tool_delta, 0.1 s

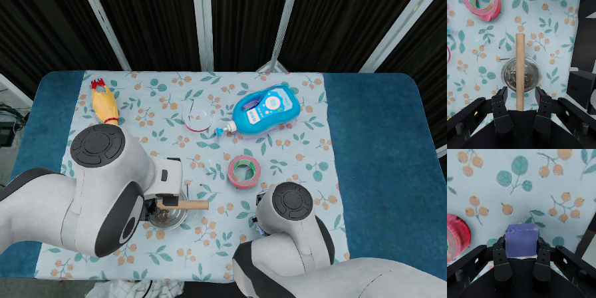R 118 787 91, 0 100 0, 26 0 -97, 46. L -163 653 138, 0 100 0, -1 0 -100, 51. Camera 844, 0 93 37, 100 0 0

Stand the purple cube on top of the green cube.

R500503500500500500530 L500500500500500500499
